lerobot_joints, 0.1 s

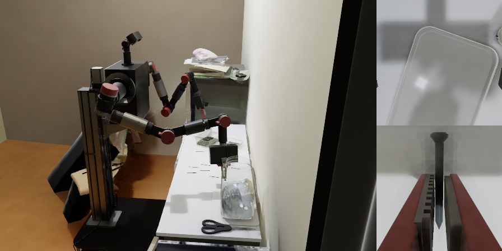R joints 158 -94 -105 -35 2 101 90, 545 -268 40, 7 -17 -98, -98 -19 -4, 6. L joints -107 -83 106 -133 -7 129 -22, 401 412 139, 33 1 -94, 2 -100 0, 70. Camera 517 -1775 859, -10 93 -34, 99 10 0
{"right_j1.pos": 158.0, "right_j2.pos": -94.2, "right_j3.pos": -105.1, "right_j4.pos": -35.4, "right_j5.pos": 2.1, "right_j6.pos": 100.6, "right_j7.pos": 89.7, "right_grip.pos": 8, "left_j1.pos": -107.3, "left_j2.pos": -82.9, "left_j3.pos": 105.8, "left_j4.pos": -132.9, "left_j5.pos": -7.2, "left_j6.pos": 128.7, "left_j7.pos": -21.7, "left_grip.pos": 100}

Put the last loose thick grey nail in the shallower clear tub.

{"right_j1.pos": 158.1, "right_j2.pos": -97.1, "right_j3.pos": -108.5, "right_j4.pos": -34.2, "right_j5.pos": 3.7, "right_j6.pos": 93.7, "right_j7.pos": 81.8, "right_grip.pos": 0, "left_j1.pos": -107.3, "left_j2.pos": -82.9, "left_j3.pos": 105.8, "left_j4.pos": -132.9, "left_j5.pos": -7.2, "left_j6.pos": 128.7, "left_j7.pos": -21.7, "left_grip.pos": 100}
